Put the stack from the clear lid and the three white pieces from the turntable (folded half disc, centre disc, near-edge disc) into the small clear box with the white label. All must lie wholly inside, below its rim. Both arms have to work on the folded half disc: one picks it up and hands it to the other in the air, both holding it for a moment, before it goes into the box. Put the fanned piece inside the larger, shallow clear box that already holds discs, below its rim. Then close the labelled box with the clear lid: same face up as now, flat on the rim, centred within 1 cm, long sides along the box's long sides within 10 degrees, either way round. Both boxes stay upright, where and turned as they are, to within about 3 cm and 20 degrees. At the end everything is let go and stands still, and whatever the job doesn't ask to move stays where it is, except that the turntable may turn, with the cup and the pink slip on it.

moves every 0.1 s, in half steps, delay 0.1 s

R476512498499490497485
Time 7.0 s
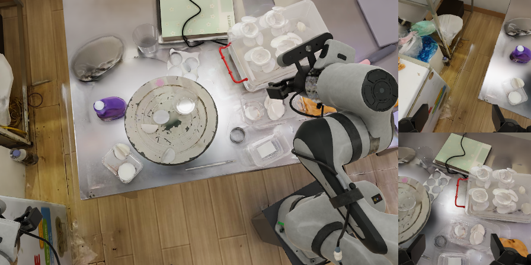C577 R554729339477588542588500548089e608685199 L391727251475587543587500549090e479686128

R454522496498478492485
R428534493497466489486
R412542496496460486500
R421536501497464489500
R417538503498464487500
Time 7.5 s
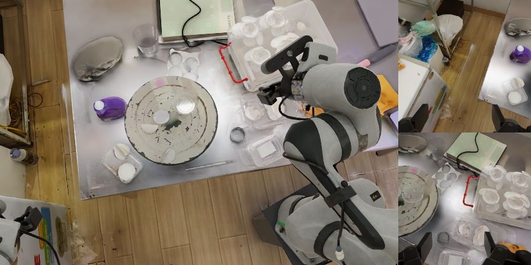C577 R545733337476590537580497560074e611682203 L391727251475587543587500549090e479686128

R416538505498462487500
R426528504497466489500
R420528503497464489500
R415526504497462489500
R421520505499466490500
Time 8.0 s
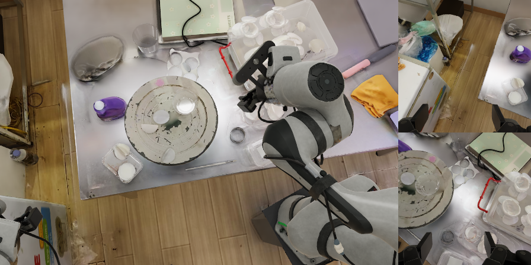C577 R532742336476592530565493576074e612675214 L391727251475587543587500549090e479686128

R415524507497464489500
R411528506495462488500
R420522507496466491500
R413526507494464490500
R406528506495462488500
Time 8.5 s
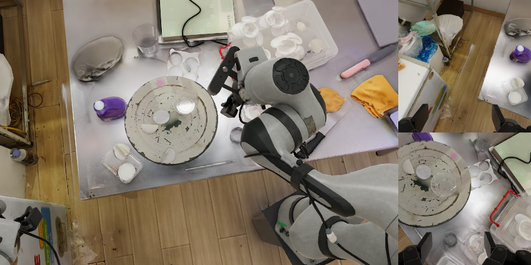C577 R519748335477595523546490588074e608667226 L391727251475587543587500549090e479686128

R415524507496466491500
R409526505496466491500
R406530503494462490500
R415524504496466491500
R410528504496464491500
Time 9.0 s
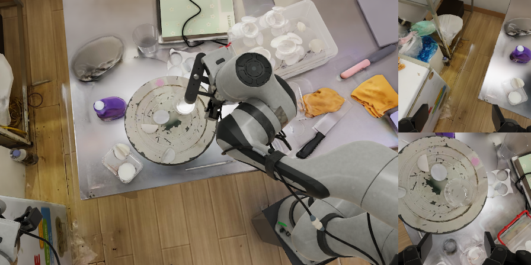C577 R506754334481597517525488596074e600662239 L391727251475587543587500549090e479686128

R405530505494462490500
R415526504495468493500
R408530503493466492500
R404532502494464490500
R412528500493466492500
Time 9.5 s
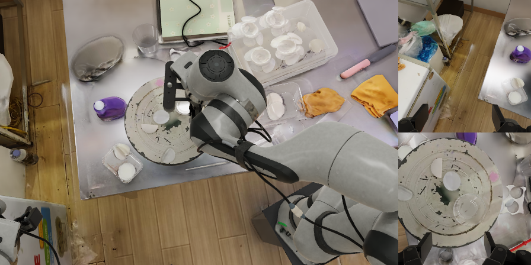C577 R493761333485598511503489599074e588659250 L391727251475587543587500549090e479686128

R408530500493466492500
R406534499493464489500
R413530499492468491500
R414538497493466489500
R416542498491464488500
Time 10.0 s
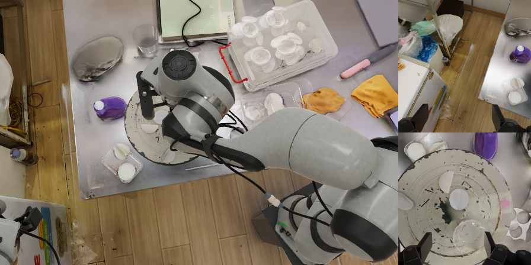C577 R479768333490599507481491598074e575659260 L391727251475587543587500549090e479686128

R428538498493466489500
R443544499493466489500
R458544501493466489500
R471542502494468490500
R480526502496478491500
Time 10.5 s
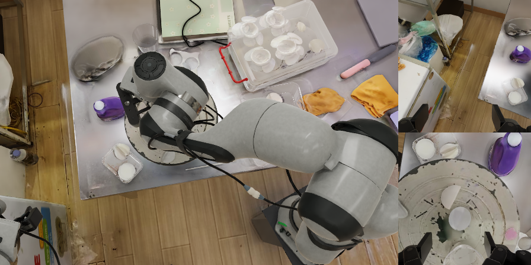C577 R469777332496600502461496592074e563662267 L391727251475587543587500549090e479686128

R485518503497484494500
R489514503499488495500
R494512503499490495500
R494514503500492496500
R494514503499492497500
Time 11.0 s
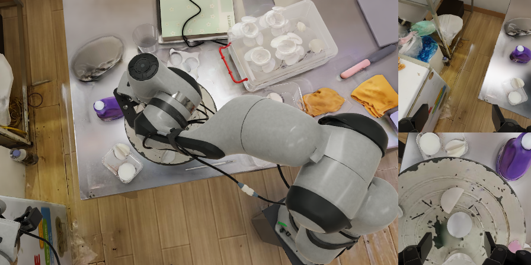C577 R468782332498600500454499589074e558664270 L391727251475587543587500549090e479686128

R493514505499492497500
R492516507501490498500
R489512507501492498500
R489506507503494499500
R488502509
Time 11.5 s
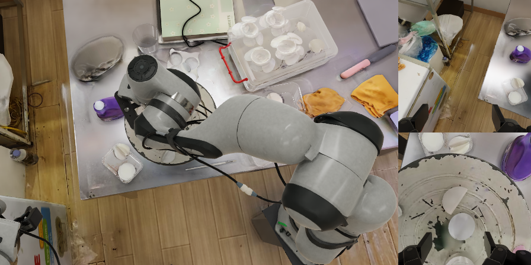C577 R468785331500600499451501587074e557664271 L391727251475587543587500549090e479686128

R488498509
R488498509
R488498509
R488498509
R488498509
R490498510
R491498508
R493498508
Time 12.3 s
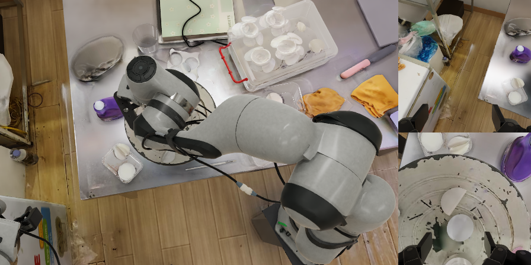C577 R468786331500600500451500587074e556665271 L391727251475587543587500549090e479686128

R495500504
R495500504
R498500503
R497500505
R497498505
R497498505
R497498505
R498500503
R498500503
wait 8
R503512499
R505522499
R507534500
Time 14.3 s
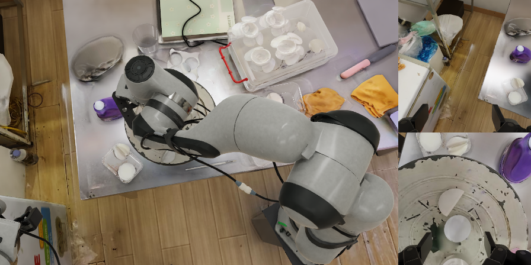C577 R467786332500600501450500586074e556665272 L391727251475587543587500549090e479686128

R511540497
R512532495
R515528495
R515522495
R516520496
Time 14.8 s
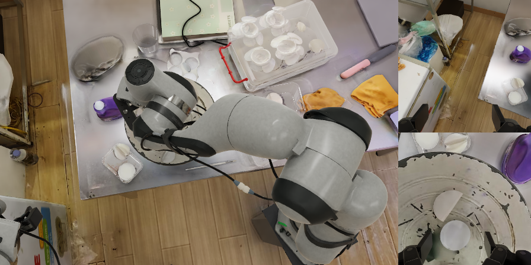C577 R466791332500600500450500586074e553666274 L391727251475587543587500549090e479686128

R516516496
R516518496
R515518495
R515520495
R515516495
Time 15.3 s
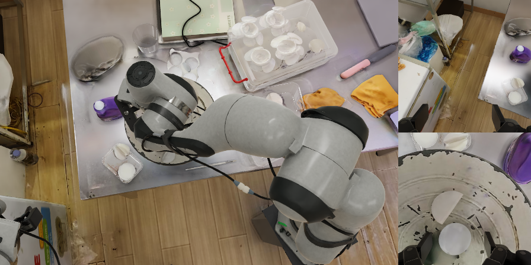C577 R466794332500600500449500586074e552667274 L391727251475587543587500549090e479686128

R514512496
R514506496
R514504496
R514502496
R514502496
R514502496
R514502496
R514502496
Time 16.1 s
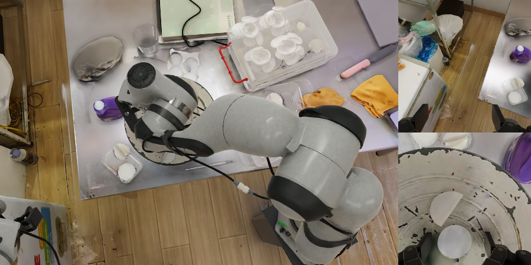C577 R467796332500600500449500586074e551667275 L391727251475587543587500549090e479686128

R514498496
R511496497
R509494496
R507494495
R507494495
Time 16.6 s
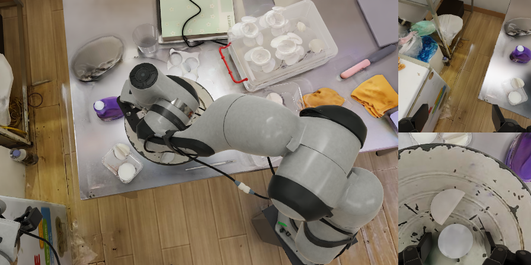C577 R467797332500600501450500586075e552667275 L391727251475587543587500549090e479686128

R507494495
R507494495
R507494495
R506494494
R505494496
R502494497
R499494497
R498494499
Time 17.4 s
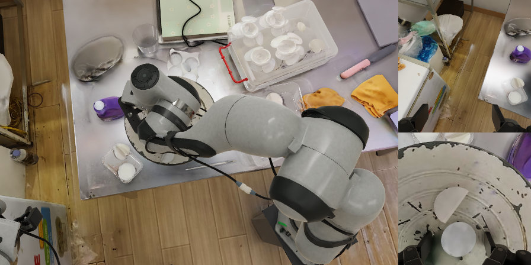C577 R469797332500600500450500586075e552667275 L391727251475587543587500549090e479686128

R498494499
hold
hold
hold
hold
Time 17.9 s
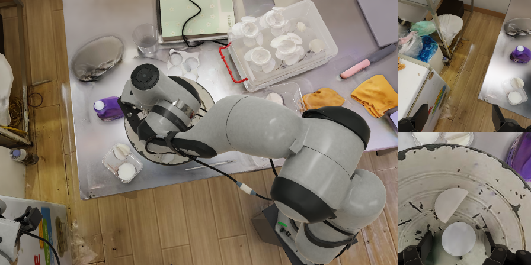C577 R468796332500600501450499586075e553667274 L391727251475587543587500549090e479686128

R500500500498500499460
R500500500498500499460
R500500500498500499460
R500502500498500499460
R503508499498500499460
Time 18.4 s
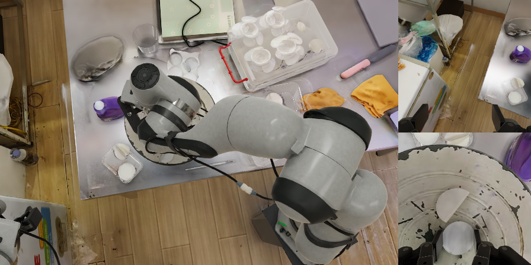C577 R468795332500600501450499586046e553666274 L391727251475587543587500549090e479686128

R501506498498500499460
R499506497498500499460
R499506497
R499506497
R499506497
R499506497
R499506497
R499506497
R499506497
R499506497
R498506499
R498506499
R498506499
R498506499
R498506499
R498488499
R498470499
R498446499
R497424501
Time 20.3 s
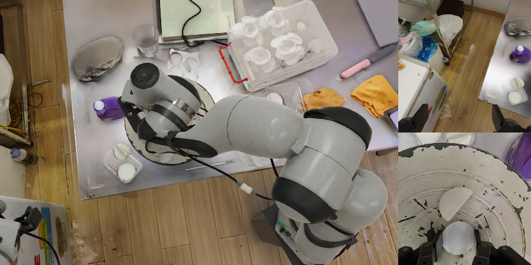C577 R469795331501600500449501586046e554666274 L391727251475587543587500549090e479686128

R495392504502512501490
R495368504502524501490
R523380500502536501490
R549400491502544501490
R556432491502538501490
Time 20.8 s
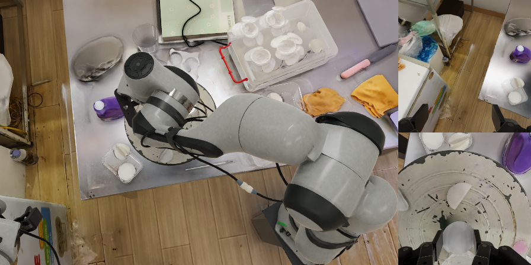C577 R471781331504600498458503591046e558664270 L391727251475587543587500549090e479686128

R572456486502538501490
R585472480502538501490
R595478476502540501490
R600478474502540501490
R601476473502540501490
